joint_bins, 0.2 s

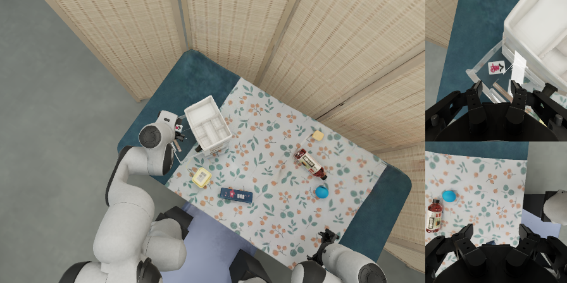R joints 1 -40 0 -154 -1 114 45, 332 -249 316, 0 -2 -100, -100 -2 0, 85. L joints 29 -13 -1 -154 -3 156 -27, 414 463 209, 24 10 -97, 22 -97 -5, 54. Camera 316 193 1241, 15 9 -98, 54 -84 0

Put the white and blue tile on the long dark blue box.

128 128 128 128 128 128 128 255 135 136 116 134 141 132 93 161
